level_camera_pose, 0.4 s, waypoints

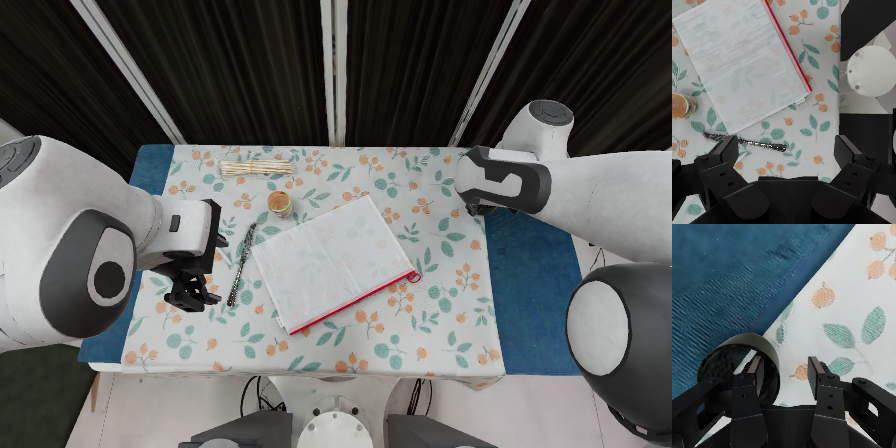R 346 791 391, 1 100 -2, -81 -1 -58, 40. L -198 567 163, 24 97 0, -1 0 -100, 85. Camera 864, -1 92 40, 100 1 0
R586698348501600498419499442040 L450642291524597500499500400085

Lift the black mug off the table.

R586701351500600500420500440040 L459650295550586500499500400085
